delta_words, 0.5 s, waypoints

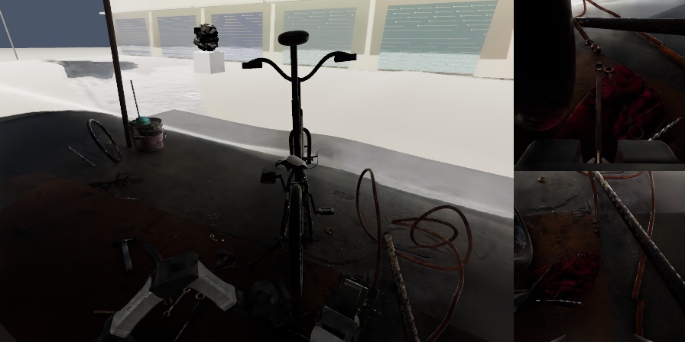R 240 716 457, 42 70 58, 82 -1 -58, 73. L 121 940 659, 86 46 25, 28 0 -96, 6. Camera 1010, 0 45 90, 100 0 0

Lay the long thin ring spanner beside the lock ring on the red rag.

R down 1 tipaway 0 L left 2 down 20 near 2 cw 2 tipleft 2 close 6
